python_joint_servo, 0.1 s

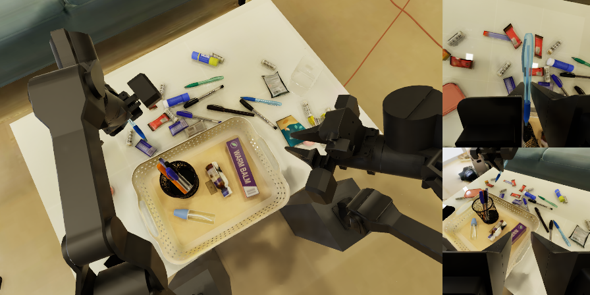R joints 14 42 50 -49 -18 -10, 214 -122 222, 62 47 -62, 56 -83 -7, 26. L joints -10 122 119 -72 0 -20, 460 143 147, 26 -4 -96, 16 -98 9, 7. Camera 178 60 651, 22 -13 -97, -50 -86 0
right.servo_j([0.238, 0.736, 0.870, -0.848, -0.317, -0.174])
right.gripper.move(0.026)
left.servo_j([-0.183, 2.123, 2.079, -1.261, -0.003, -0.354])
left.gripper.move(0.007)

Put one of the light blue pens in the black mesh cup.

left.servo_j([-0.203, 1.767, 1.739, -1.030, -0.024, -0.300])
left.gripper.move(0.000)
